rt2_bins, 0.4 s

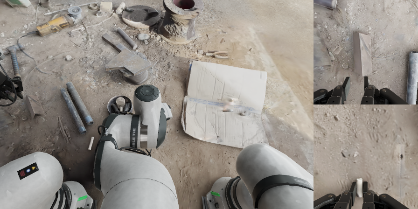R 259 8 14, 0 0 -100, -44 -90 0, 17. L 390 557 135, 0 0 -100, 50 -87 0, 29. Camera -1 3 759, 49 -5 -87, -3 -100 4

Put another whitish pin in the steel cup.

0 129 128 143 128 128 128 254 128 128 128 128 128 128 172
